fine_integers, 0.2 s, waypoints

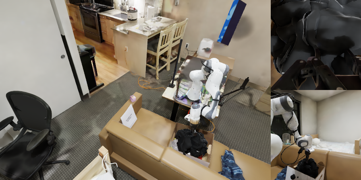R 555 120 335, 14 18 -97, 88 43 21, 48. Camera 1578 46 1680, -65 -36 -66, -48 87 0
55512,12040,33507,16193,26424,3602,4778

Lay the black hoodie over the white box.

56119,11873,29935,16323,26475,3797,976
